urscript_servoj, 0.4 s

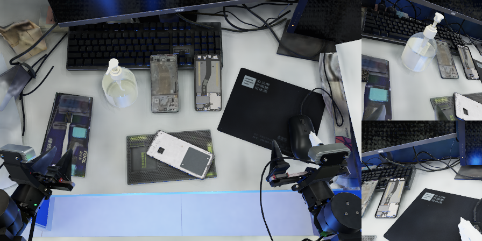R joints 6 4 1 -3 -8 10, 245 -256 158, 96 22 -15, 19 -96 -19, 88. L joints 1 10 2 -4 21 -18, 239 241 135, 90 -35 -25, -23 -89 40, 44. Camera -2 -4 866, 39 -2 -92, -1 -100 1
servoj([0.0993, 0.0716, 0.0241, -0.0498, -0.1332, 0.1659]) # right
rq_move(0) # right
servoj([0.0190, 0.1803, 0.0337, -0.0638, 0.3699, -0.3116]) # left
rq_move(128) # left

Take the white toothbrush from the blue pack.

servoj([-0.1908, 0.7184, 0.1245, -0.0516, -0.1043, -0.1202]) # left
rq_move(149) # left
